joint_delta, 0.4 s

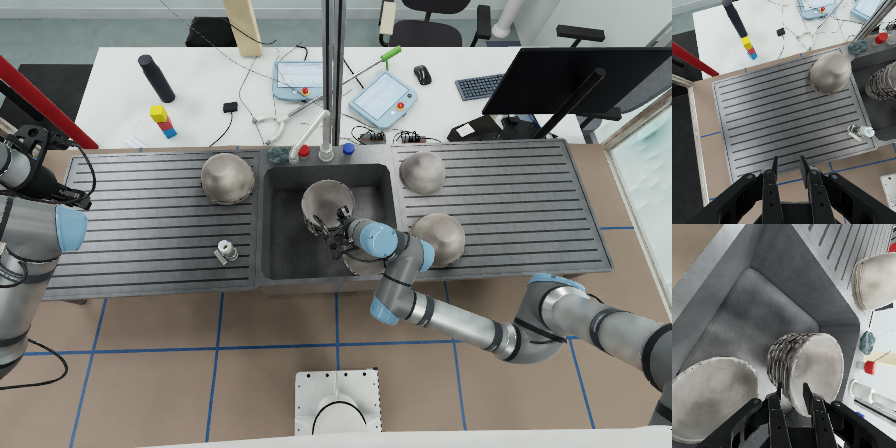R joints 33 -47 98 -77 90 -48, 553 -26 215, 48 23 -85, 76 38 53, 36. L joints -93 -113 -122 -42 -136 11, 513 599 482, 11 2 -99, -24 -97 -5, 35. Camera 164 29 1186, 37 -3 -93, -3 -100 2

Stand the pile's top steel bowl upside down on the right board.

R497510462525496495464 L500500500500500500501
